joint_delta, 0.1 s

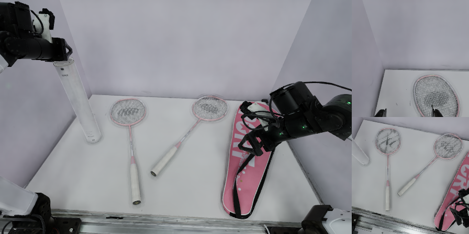R joints 39 63 65 -59 -1 -1, 214 -225 247, 43 36 -83, -64 76 0, 85. L joints 0 82 96 -37 1 -1, 431 409 424, 92 1 -40, 1 -100 0, 41. Camera -174 7 670, 75 1 -66, 3 -100 2

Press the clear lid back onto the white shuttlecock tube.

R500500500500500500501 L500486455530501501499
